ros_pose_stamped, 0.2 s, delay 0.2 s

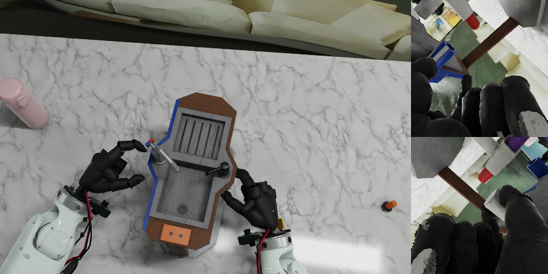R 408 -59 155, 29 94 17, -96 29 1, 24, tips 17 -132 186, 12 -163 185, -10 -138 116, 10 -132 107, 20 -121 92. L 429 135 182, 5 -98 17, 100 5 -1, 49, tips -13 125 195, -9 185 200, -10 135 108, 3 134 100, 19 124 92. Camera 168 -31 1122, 34 3 -94, 8 -100 0
right_pose: {position: {x: 0.4080, y: -0.0591, z: 0.1552}, orientation: {x: -0.381, y: 0.521, z: 0.456, w: 0.612}}
right_gripper: {position: 0.0238}
right_thumb: {thumb_x: 0.0172, thumb_y: -0.1323, thumb_z: 0.1862}
right_index: {index_x: 0.0117, index_y: -0.1634, index_z: 0.1846}
right_middle: {middle_x: -0.0103, middle_y: -0.1380, middle_z: 0.1159}
right_ring: {ring_x: 0.0104, ring_y: -0.1325, ring_z: 0.1072}
right_little: {little_x: 0.0201, little_y: -0.1212, little_z: 0.0922}
left_pose: {position: {x: 0.4289, y: 0.1352, z: 0.1818}, orientation: {x: 0.441, y: 0.467, z: -0.529, w: 0.555}}
left_gripper: {position: 0.0486}
left_thumb: {thumb_x: -0.0135, thumb_y: 0.1253, thumb_z: 0.1952}
left_index: {index_x: -0.0089, index_y: 0.1849, index_z: 0.2000}
left_middle: {middle_x: -0.0097, middle_y: 0.1347, middle_z: 0.1082}
left_ring: {ring_x: 0.0030, ring_y: 0.1340, ring_z: 0.1004}
left_little: {little_x: 0.0193, little_y: 0.1238, little_z: 0.0925}

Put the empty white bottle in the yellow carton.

right_pose: {position: {x: 0.4103, y: -0.0938, z: 0.1620}, orientation: {x: -0.385, y: 0.511, z: 0.471, w: 0.607}}
right_gripper: {position: 0.0000}
right_thumb: {thumb_x: 0.0169, thumb_y: -0.1318, thumb_z: 0.1865}
right_index: {index_x: 0.0117, index_y: -0.1635, index_z: 0.1847}
left_pose: {position: {x: 0.4291, y: 0.1353, z: 0.1820}, orientation: {x: 0.441, y: 0.468, z: -0.529, w: 0.555}}
left_gripper: {position: 0.0481}
left_thumb: {thumb_x: -0.0135, thumb_y: 0.1252, thumb_z: 0.1952}
